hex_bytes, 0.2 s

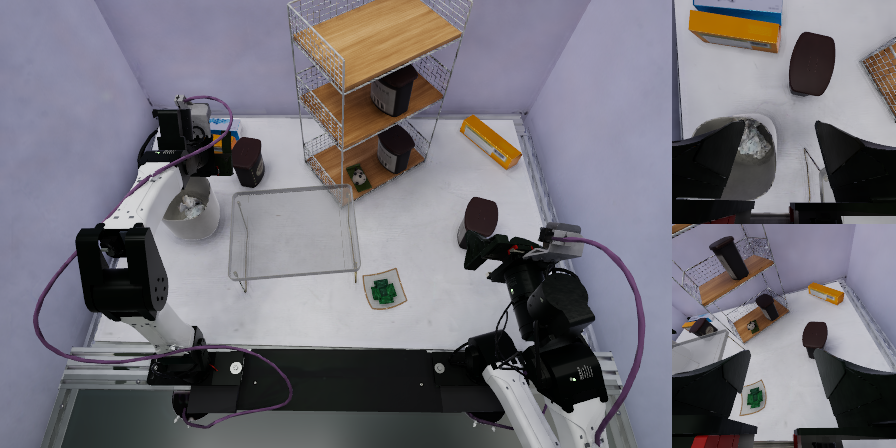R 283 653 337, -2 9 100, 96 27 -1, 91. L -317 770 605, 2 68 73, 100 -1 -3, 91. Camera 940, -1 87 49, 100 2 0

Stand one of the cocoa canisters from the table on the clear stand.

8008008008008008000007E086B8677AB82B83600E
